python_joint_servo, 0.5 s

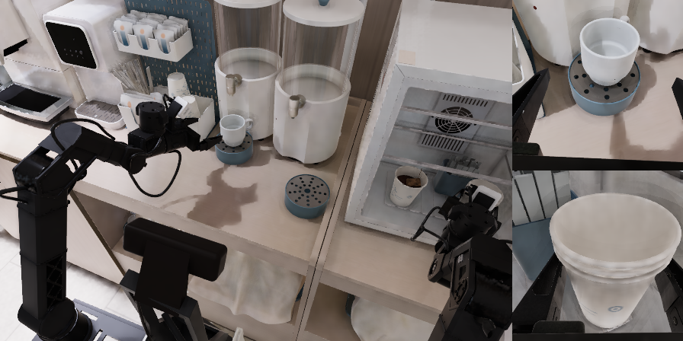R joints -10 129 -57 -69 -12 0, 543 -462 114, 92 -37 -8, -37 -93 0, 65. L joints -6 116 -63 -38 -17 5, 522 226 153, 88 -38 -28, -40 -91 -2, 100. Camera -83 -147 722, 64 24 -73, 35 -94 -1
right.servo_j([-0.172, 2.259, -0.991, -1.196, -0.215, 0.007])
right.gripper.move(0.065)
left.servo_j([-0.102, 2.033, -1.094, -0.669, -0.304, 0.082])
left.gripper.move(0.100)

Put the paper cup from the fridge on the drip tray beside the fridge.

right.servo_j([-0.172, 2.234, -1.005, -1.170, -0.215, 0.007])
right.gripper.move(0.062)
left.servo_j([-0.098, 1.803, -0.972, -0.541, -0.182, 0.038])
left.gripper.move(0.101)
